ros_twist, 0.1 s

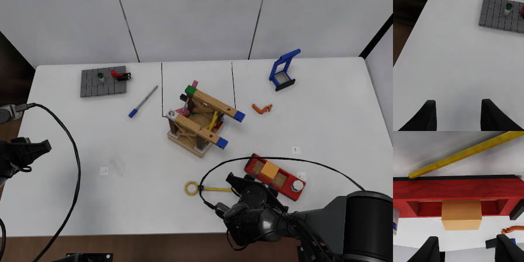R 205 -162 83, 57 -39 -72, 57 82 1, 41. L 240 378 312, 66 20 -72, 29 -96 0, 32. Camera 1 4 861, 43 1 -90, -3 -100 -2

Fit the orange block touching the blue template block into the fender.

right_twist: {linear: {x: -0.004, y: -0.001, z: 0.000}, angular: {x: 0.00, y: 0.00, z: 0.00}}
right_gripper: {position: 0.041}
left_twist: {linear: {x: 0.000, y: 0.000, z: 0.000}, angular: {x: 0.00, y: 0.00, z: 0.00}}
left_gripper: {position: 0.033}
